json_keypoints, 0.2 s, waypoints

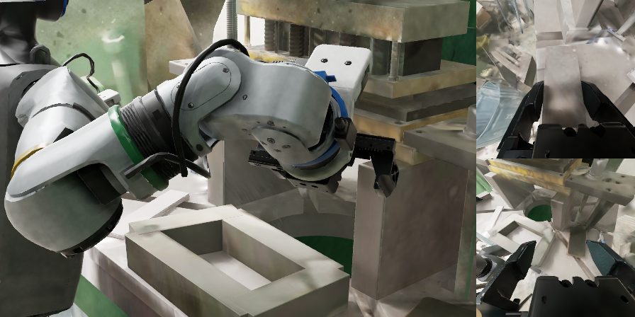R 157 -347 202, 72 38 -58, 45 -89 -2, 82. L 266 283 29, 74 -11 -67, -11 -99 5, 53. Camera -273 -755 421, 58 75 -32, 79 -61 0
{"right": {"points": [70.9, -393.2, 271.8, 134.0, -302.2, 203.2, 180.3, -392.8, 201.0]}, "left": {"points": [177.8, 295.8, 108.9, 262.1, 246.5, 30.3, 269.9, 318.8, 27.0]}}

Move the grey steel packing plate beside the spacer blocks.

{"right": {"points": [70.9, -393.2, 271.8, 134.0, -302.1, 203.2, 180.3, -392.8, 201.0]}, "left": {"points": [193.2, 296.3, 106.6, 283.2, 274.8, 28.6, 284.8, 306.3, 28.1]}}
